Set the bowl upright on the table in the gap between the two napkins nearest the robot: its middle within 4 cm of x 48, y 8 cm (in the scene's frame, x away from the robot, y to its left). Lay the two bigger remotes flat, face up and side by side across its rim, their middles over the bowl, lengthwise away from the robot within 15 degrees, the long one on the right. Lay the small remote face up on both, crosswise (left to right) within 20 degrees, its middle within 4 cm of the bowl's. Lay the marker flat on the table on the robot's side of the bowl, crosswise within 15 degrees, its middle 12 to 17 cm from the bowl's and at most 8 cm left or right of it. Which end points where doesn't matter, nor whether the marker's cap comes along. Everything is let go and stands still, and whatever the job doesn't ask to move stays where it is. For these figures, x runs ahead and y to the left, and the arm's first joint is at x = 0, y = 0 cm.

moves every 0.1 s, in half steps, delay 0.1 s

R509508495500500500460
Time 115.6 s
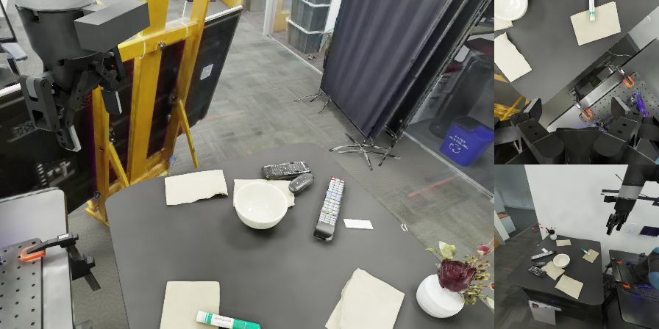C541 R453565337500600500475500403085

R521518489500500500460
R549544473500498500460
R569562460500498500469
R589582448499496502485
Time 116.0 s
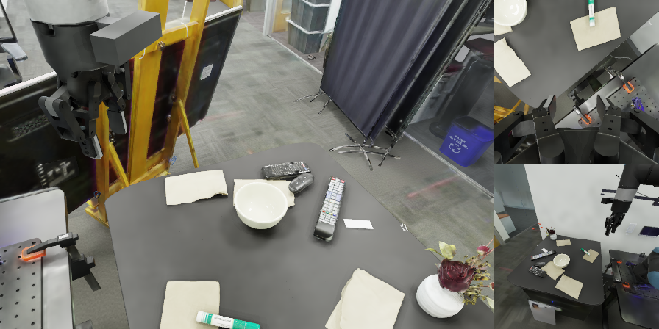C541 R459569334501600500476500403046

R594588444500496503494
R600596441500494503500
R600596441502494501500
R597598444500494500500
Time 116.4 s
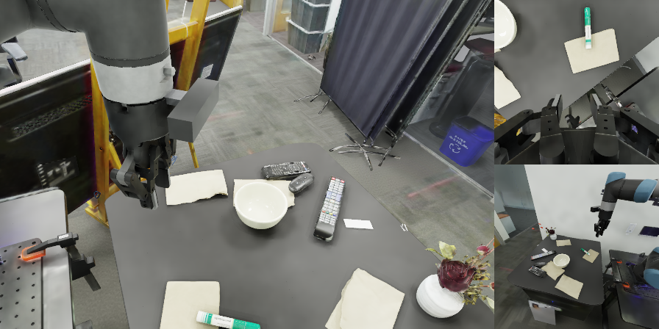C541 R476584324501600500479500402036

R594600444500494503500
R588608447500494503500
R583612449500494503500
R572620457500494500500
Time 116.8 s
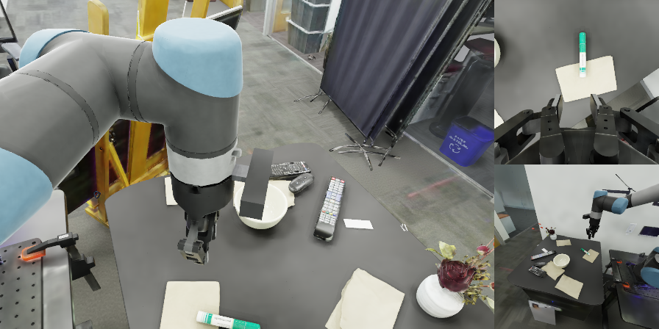C541 R494602314500600500483500402036

R561624464
R536622477500496500500
R518616486
R501588496
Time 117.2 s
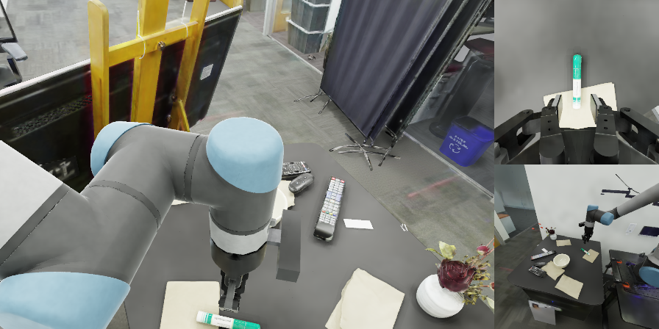C541 R505623309501600500486500401036

R498564496500498503500
R494532498
R493518499
R493506499
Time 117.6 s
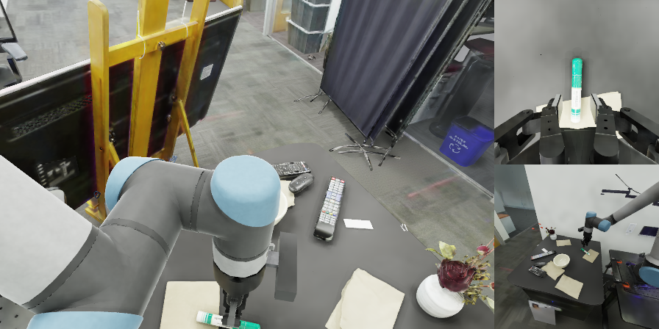C541 R505633308501600500487500401036

R494506501
R494504501
R494504501
R496502499
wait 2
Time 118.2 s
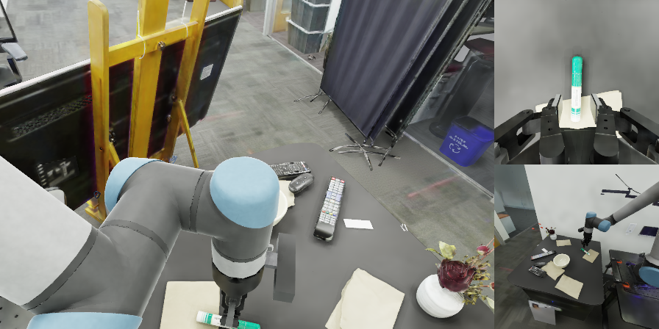C541 R505633308500600500487500401036

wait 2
R500518500500502500500
R500536500
R501562498500506500500
R500576500500508500500
R500568500500506500500
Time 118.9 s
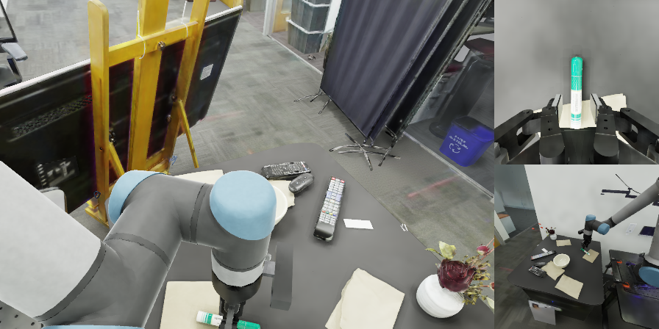C541 R505640308500600500485500401036

R500552500
R502528501
R500522500
R500510500
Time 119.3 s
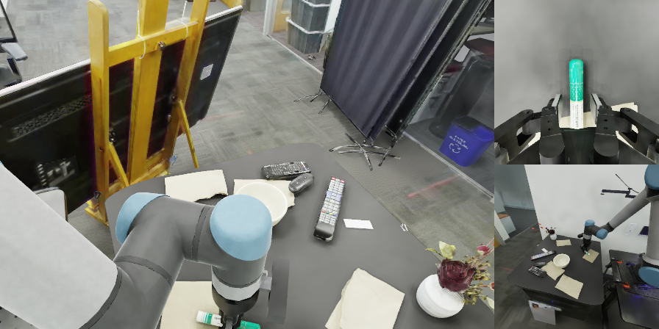C541 R505649308500600500483500401036

R500506500
hold
hold
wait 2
R502500501500500500464
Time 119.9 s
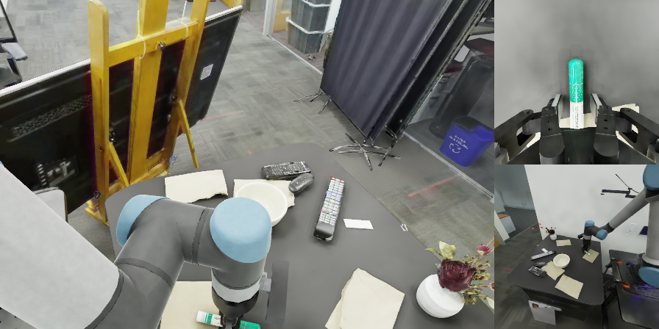C541 R505650308500600500483500401036

R502498501500500500464
R502498501500500500467
R500496500500500500482
R500486500500500500484
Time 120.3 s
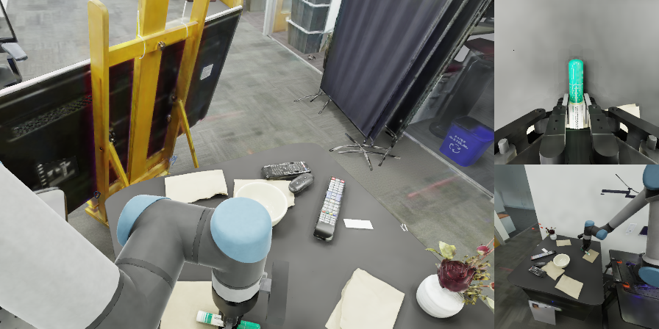C541 R505650308500600500483500401016

R500478500500500500484
R502456501500500500484
R503440500
R503442500
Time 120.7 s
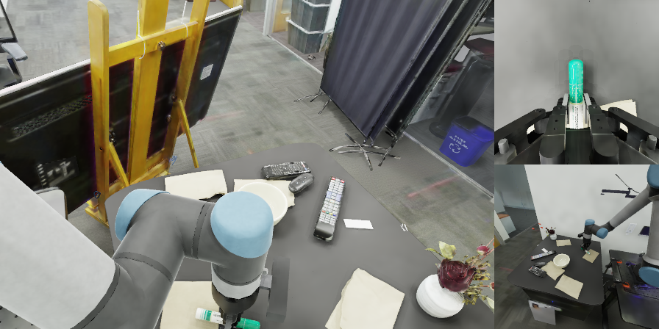C541 R504646308499600500483500401016

R503456500
R503478500
R503486500
R503494500
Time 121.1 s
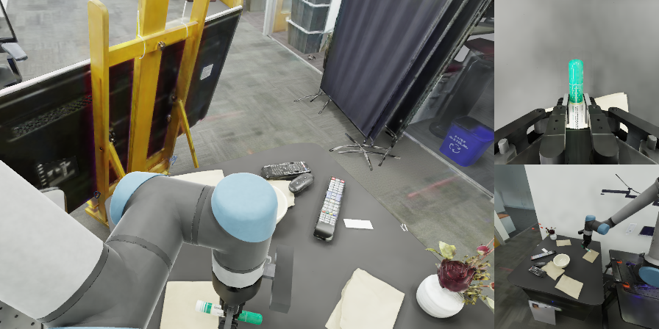C541 R505639308499600500483500401016

R503494500
R503496500
R502496501
R500496500
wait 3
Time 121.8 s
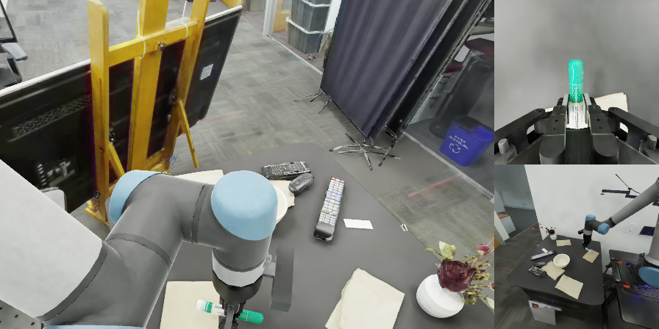C541 R505638308500600500483500401016

hold
R487500510500504500490
R474500520500508500490
R439500549500522500490
R413500569500534500490
R387500589500552500490
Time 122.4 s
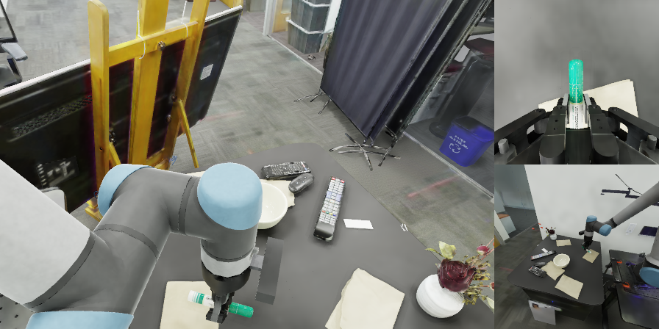C541 R498638313500600500475500403016

R380500594500560500490
R375500598500568500490
R377500599500570500490
R377500599500570500490
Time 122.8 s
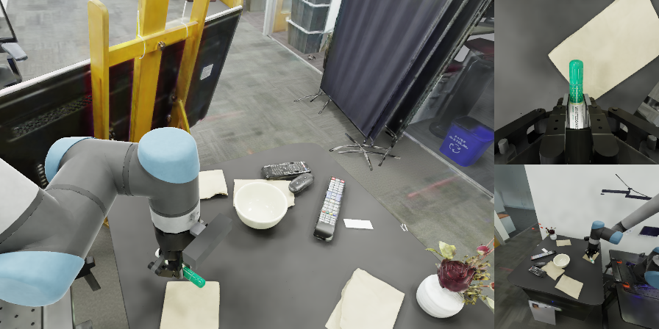C541 R477638330500600500440500420016

R377502599500566500490
R382510593500554500490
R389520586500544500490
R422538561500524500490
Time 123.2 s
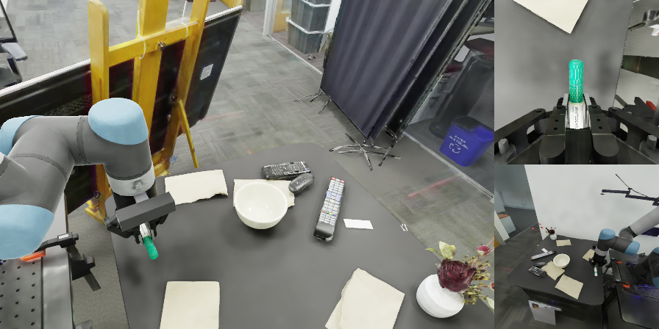C541 R455639347500600500414500448016

R449552539500510500490
R478550516
R488540506
R496524499
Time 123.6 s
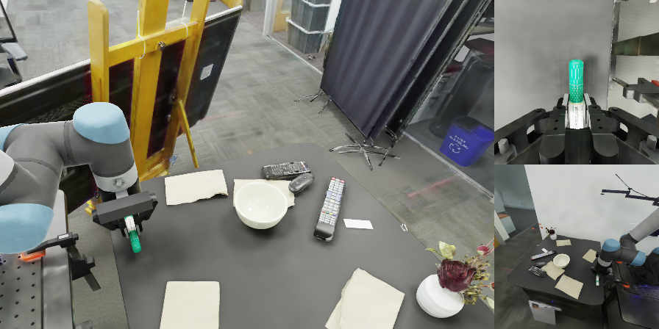C541 R447647354500600500411500455016

R496520499
R496510499
R497506500
R496504499
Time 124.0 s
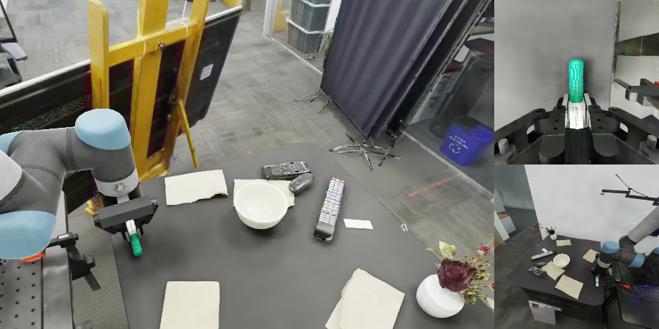C541 R447649354500600500411500455016

R497504500
R497502500
hold
hold
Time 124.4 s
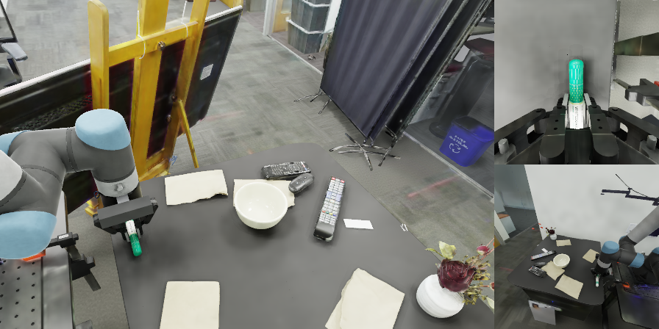C541 R447650354500600500411500455016

hold
hold
R500500500500500500520
R500500500500500500520
R500488500500500500520
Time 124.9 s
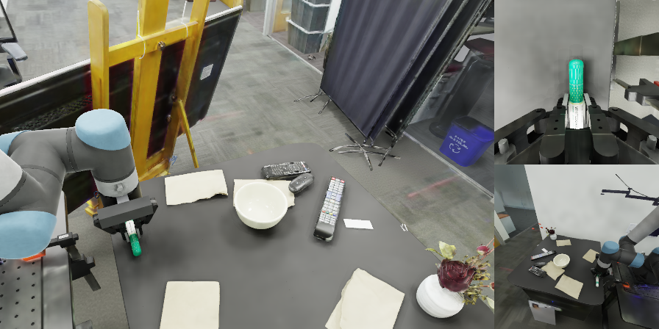C541 R446650354500600500411500455021

R500474500500500500510
R500438500501498498500
R503412500501496498500
R519396502502488494500
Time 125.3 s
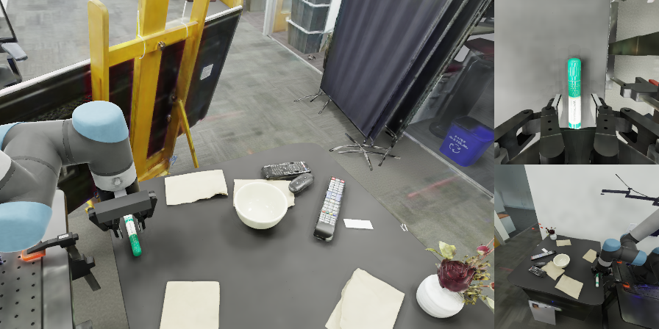C541 R446643354499600500411500454036

R535400504502484494500
R565422505505478491500
R583440504506476492500
R613470505507470491500
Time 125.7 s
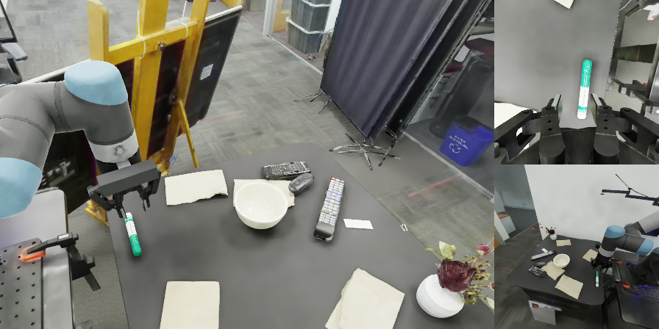C541 R453627355503600502417504445036

R629484507507466491500
R643496508509462489500
R645496509511460489500
R645496509512460491500
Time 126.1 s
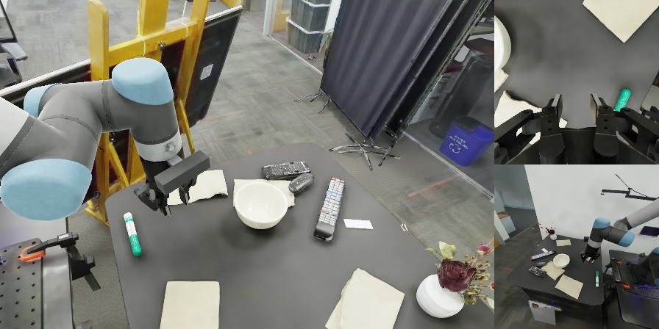C541 R476624357508599508431511429036

R646498508512462491500
R635498506508470493500
R623498505508476493500
R588498505505486497500
